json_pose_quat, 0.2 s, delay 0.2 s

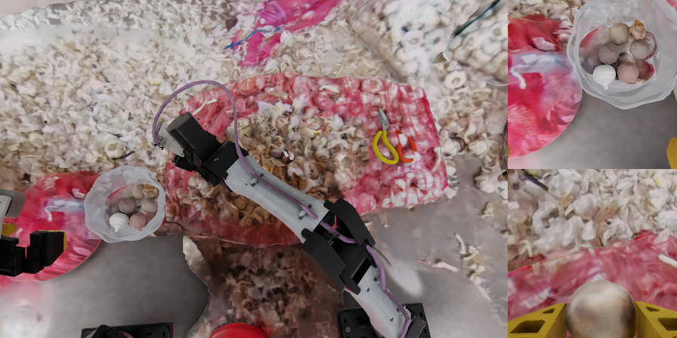R 457 152 142, 53 48 -70, 83 -46 31, 40. L 235 401 266, 46 -11 -88, -19 -98 2, 94. Camera 143 -4 789, 34 -2 -94, -7 -100 0
{"right": {"position": [0.457, 0.152, 0.142], "rotation": [0.056, -0.762, -0.518, -0.385], "gripper": 0.040}, "left": {"position": [0.235, 0.401, 0.266], "rotation": [0.033, 0.965, -0.091, 0.242], "gripper": 0.094}}

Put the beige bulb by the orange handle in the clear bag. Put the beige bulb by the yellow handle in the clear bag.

{"right": {"position": [0.439, 0.220, 0.159], "rotation": [0.122, -0.747, -0.484, -0.440], "gripper": 0.000}, "left": {"position": [0.236, 0.399, 0.276], "rotation": [0.031, 0.961, -0.102, 0.256]}}
